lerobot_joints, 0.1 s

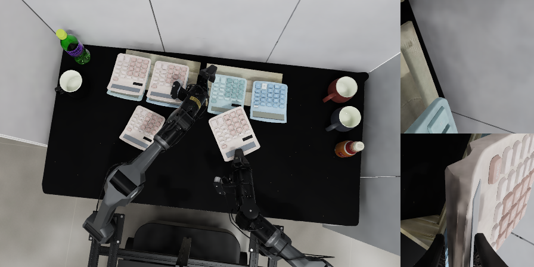R joints 52 64 -47 -60 47 -28, 286 -157 217, 84 10 -53, 48 33 82, 16. L joints -38 127 -118 24 28 -117, 542 -39 172, 78 -35 -52, 47 -21 85, 99. Camera 192 -39 1394, 13 1 -99, 7 -100 0
{"right_j1.pos": 51.7, "right_j2.pos": 64.4, "right_j3.pos": -46.6, "right_j4.pos": -60.1, "right_j5.pos": 47.0, "right_j6.pos": -28.2, "right_grip.pos": 16, "left_j1.pos": -37.7, "left_j2.pos": 127.1, "left_j3.pos": -118.1, "left_j4.pos": 24.2, "left_j5.pos": 27.8, "left_j6.pos": -116.9, "left_grip.pos": 99}

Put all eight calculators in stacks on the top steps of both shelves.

{"right_j1.pos": 45.5, "right_j2.pos": 70.7, "right_j3.pos": -54.5, "right_j4.pos": -59.7, "right_j5.pos": 51.3, "right_j6.pos": -27.7, "right_grip.pos": 0, "left_j1.pos": -37.9, "left_j2.pos": 128.1, "left_j3.pos": -118.1, "left_j4.pos": 23.8, "left_j5.pos": 29.2, "left_j6.pos": -117.0, "left_grip.pos": 100}
